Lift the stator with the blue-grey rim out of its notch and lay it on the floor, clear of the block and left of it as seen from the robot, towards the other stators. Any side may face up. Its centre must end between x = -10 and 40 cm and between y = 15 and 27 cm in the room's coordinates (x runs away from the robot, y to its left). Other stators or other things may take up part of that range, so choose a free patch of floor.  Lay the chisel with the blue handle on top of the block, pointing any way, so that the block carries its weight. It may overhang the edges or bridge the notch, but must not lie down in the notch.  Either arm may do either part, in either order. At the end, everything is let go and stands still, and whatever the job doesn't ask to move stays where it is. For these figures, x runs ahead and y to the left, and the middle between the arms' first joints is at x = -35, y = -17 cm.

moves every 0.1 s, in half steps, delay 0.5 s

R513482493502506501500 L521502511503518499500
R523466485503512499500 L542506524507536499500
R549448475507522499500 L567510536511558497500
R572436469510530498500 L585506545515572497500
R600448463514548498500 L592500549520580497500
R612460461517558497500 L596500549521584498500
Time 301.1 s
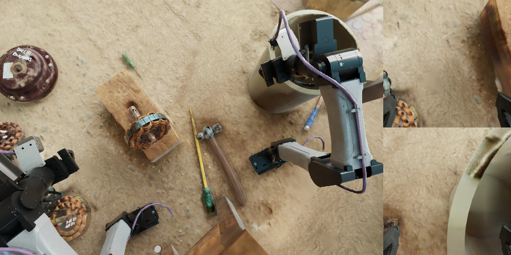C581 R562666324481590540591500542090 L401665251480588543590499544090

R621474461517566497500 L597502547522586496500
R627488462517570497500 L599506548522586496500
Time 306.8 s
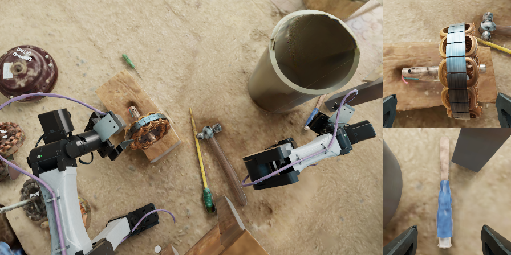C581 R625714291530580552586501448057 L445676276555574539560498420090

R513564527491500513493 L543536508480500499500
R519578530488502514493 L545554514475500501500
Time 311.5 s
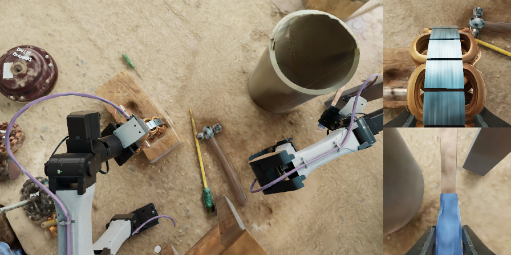C581 R622699294522584549586508449023 L459667270542584535560503420032

hold
hold
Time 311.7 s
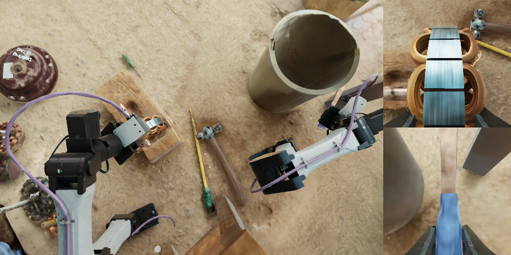C581 R622699294522584549586508449023 L459666271542583536560504420032

hold
hold
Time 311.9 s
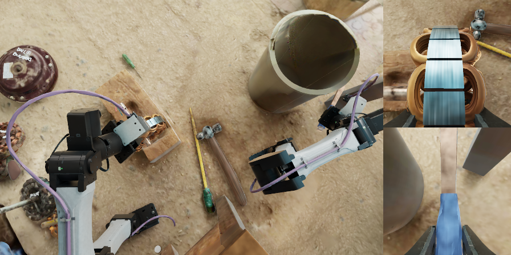C581 R622699294522584549586508449023 L459667272542583536560503420032

R503476499501500498490 L475500496496490494490
R504452500502500496490 L449500494495480488490
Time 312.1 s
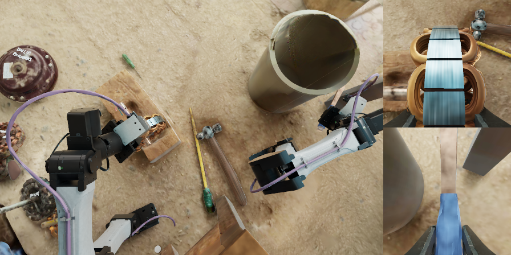C581 R622699294522584549586508449023 L459667272542583536560504420032

R504412500503502495490 L410500492489466478490
R501390498503500495490 L381504486484454474490
R495378497501502498490 L369510480479448467490
R488376496499502502490 L372512477476448459490
R467384508498496504490 L386522477475450451490
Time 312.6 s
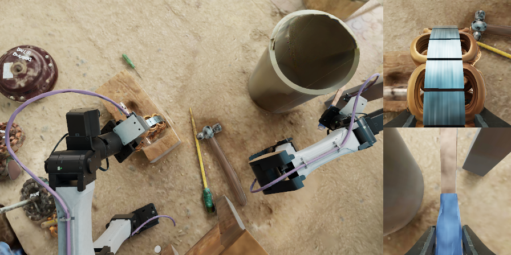C581 R623697294523584550586507449023 L458666272543582536562502421032

R448396518497490505490 L397526477479452444490
R416434538494472508490 L408536473482458443490
